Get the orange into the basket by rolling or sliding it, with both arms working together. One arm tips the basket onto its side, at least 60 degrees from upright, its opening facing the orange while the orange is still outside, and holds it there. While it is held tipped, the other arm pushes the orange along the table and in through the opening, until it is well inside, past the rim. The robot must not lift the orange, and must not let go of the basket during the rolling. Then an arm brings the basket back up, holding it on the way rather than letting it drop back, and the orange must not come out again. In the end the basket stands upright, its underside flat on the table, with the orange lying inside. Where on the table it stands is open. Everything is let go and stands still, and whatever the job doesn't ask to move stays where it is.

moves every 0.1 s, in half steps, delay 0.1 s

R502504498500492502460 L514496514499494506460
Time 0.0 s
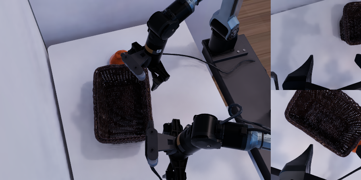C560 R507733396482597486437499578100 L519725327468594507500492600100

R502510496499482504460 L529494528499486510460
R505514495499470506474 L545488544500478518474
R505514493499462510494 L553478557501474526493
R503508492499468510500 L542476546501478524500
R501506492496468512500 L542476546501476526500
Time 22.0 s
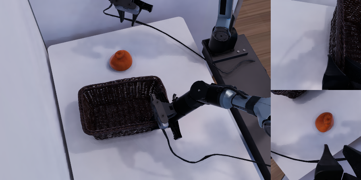C560 R493741461490595470405500532037 L512757365436576488468488594021

L471412488467516492490
L465414477467518494490
L459420473468518496482
L455426472470518498483
L451428473474518501485
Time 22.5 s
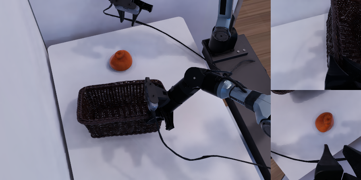C560 R493741461490595470405500532037 L508745364439576478487517598015

L448426479473520503487
L447430489475524507488
L447434491477522509488
L446436495474522511490
L444434499474522513490
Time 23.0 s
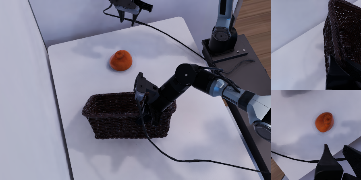C560 R493741461490595470405500532037 L500739362438573473508540591014

L443436503474522515490
L445438507474522517490
R498512500 L450444512473522519490
R498526500500498500500 L453446518471520520490
R496548501 L460458529471520522490
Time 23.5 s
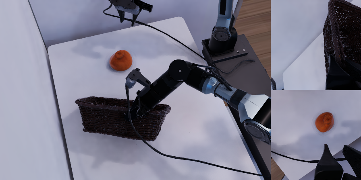C560 R493742461491595469405501532037 L492736363431566469525561575014

R494564501500496500500 L467470538469518522490
R494568501 L476482541471516522490
R494560501502496500500 L483492540475510519490
R494548499 L490500533482506518490
R496532498 L493500521488502513490
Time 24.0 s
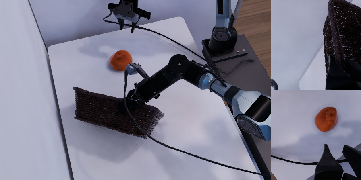C560 R493753462492595469405501530037 L487735370421551466528579555014

R499526496 L497508510495500507490
R499524496 L496514503
R499526496 L496518499
R499526496500498500500 L496520499
R501524496 L498524500
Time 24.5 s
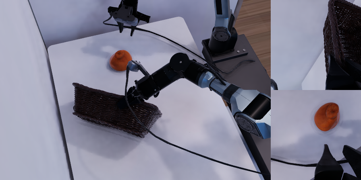C560 R492758462492595470405501530037 L487735372418547466525582552014

R501522496 L498526500
R501522494500496502500 L498528500
R501516494 L498526500
R501510494 L498526500
R501506494 L498524500
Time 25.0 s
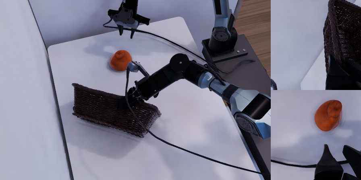C560 R492761462492595469404501528037 L487736372418546465523581553014

R501506494 L498524500
R501506496 L498524500
R502506496 L498524500
R502504496 L498522500
R502502496 L500520500
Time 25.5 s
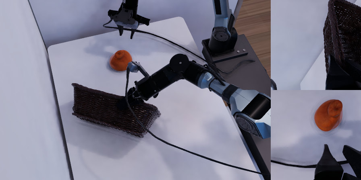C560 R492762462491595469404500528037 L486736372418545465522581554014

L500518498
L500516498497500496490
L500514498
L500514498
L500514498
L500514500
L500514498
L500514498
L500514498
L500514498
L500514498
L500514498
R498520498495504495500 L500514498
R497542494489508493500 L502514498
R492566485481512489500 L500514498
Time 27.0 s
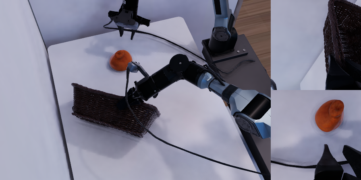C560 R492763461492594468404502529037 L486736372418545465522582554014

R489580476479512489500 L500514498
R492560483485510492500 L500514498
R489542474488506496500 L500514498
R487528462488500500500 L500514498
R483518447487498504500 L502514498
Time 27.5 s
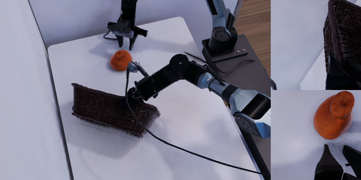C560 R491775457495591458407511535037 L486736372418545465522582554014

R482512437489496507500 L502514498
R483506431489494507500 L500514498
R481504429489494507500 L500512498
R481504425489494507500 L500512498
R480504425489494509500 L502512500
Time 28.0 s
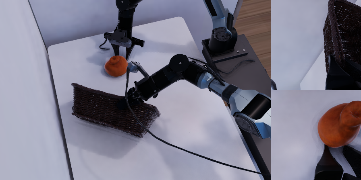C560 R487776444492587452405509531037 L486736372418545465522582554014

R481504427489494509500 L502512500
R484504435491496507500 L502512500
R489504446493496505500 L500512500
R494504465496498503500 L500512500
R496504471 L500512500
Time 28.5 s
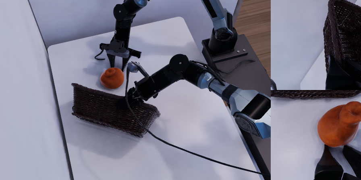C560 R483776431488584447404505528037 L486736372418545465522582554014

R495504475496498501500 L500512500
R495504475 L500512500
R495504475 L500512500
R495504477496496501500 L502512500
R493502479 L502512500
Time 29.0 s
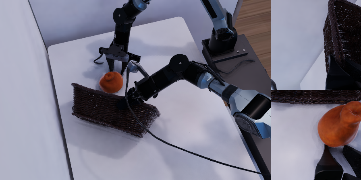C560 R482777427488583445404504528037 L486736372418545465522582554014

R493502479 L500512500
R492500481 L500512500
R494500487 L500512500
R493500493 L500512500
R495500495 L502512500
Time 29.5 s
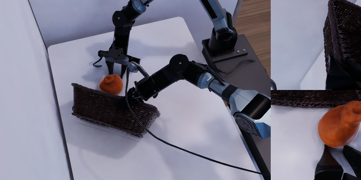C560 R482777424488582444404504526037 L486736372418545465522582554014

R494500497 L500512500
R494500497 L500512500
R494500497 L500512500
R496500498 L500512500
L502512500
L500512500
L500512500
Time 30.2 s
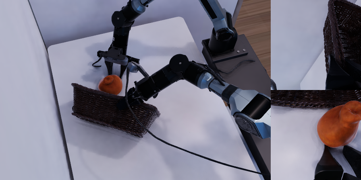C560 R481777423488582444404503526037 L486736372418545465522582554014

L502512500
L502512500
L502512500
R496500481 L500512500
R491500462 L502512500
R487500448 L502512500
R485500444 L500512500
R486494454 L502512500
R490490456 L503510504
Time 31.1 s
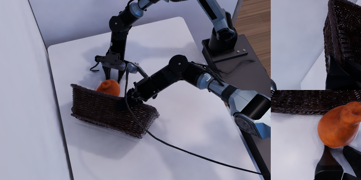C560 R479777417488582444404504527037 L486736371418544464521582553014

R493476461 L507510511
R497464463 L510510515499504496490
R495450459 L510510517499504496490
R492436453497496506500 L510510517501504496490
R490426438495494507500 L510510517501506496490
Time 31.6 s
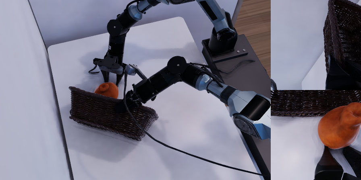C560 R478775414489584446404506529037 L485736369418544462520583552014

R487422430495494507500 L510512519501506496490
R486430418495494505500 L511512524501508496490
R488440410496494503500 L510510530502508496490
R487452399496494503500 L512512532503510494490
R490466394496494501500 L511512536505510495490
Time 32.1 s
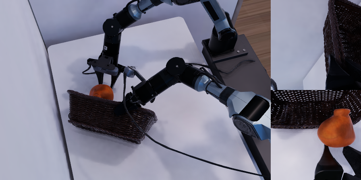C560 R474764403487583445404504528037 L484736367419542460518584552014

R488484410 L513512536503510494490
R481498427 L513514536503510494490
R476500434 L512514534503510494490
R476498432 L512512534503510494490
R483490441 L512512534503510494490
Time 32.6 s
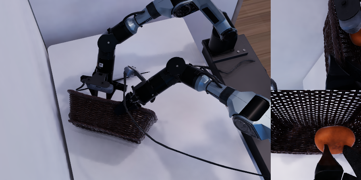C560 R470761384488581443404504526037 L485736367419543460518584552014

R493484449 L512512534503510494490
R498480467 L512512534503510494490
R501472478 L512512534503510494490
R510470499 L512512534503510494490
R513466524 L512512534503512494490
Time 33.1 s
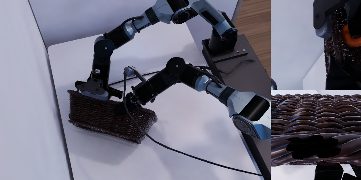C560 R468756377488582443404505527037 L485736367419543460518583552014

R517472557 L512512534503512494490
R518476579 L512512534503510494490
R510482576501500506500 L510510536503510494490
R510486578499500506500 L510510534503510494490
R514488576499500506500 L512512532503510494490
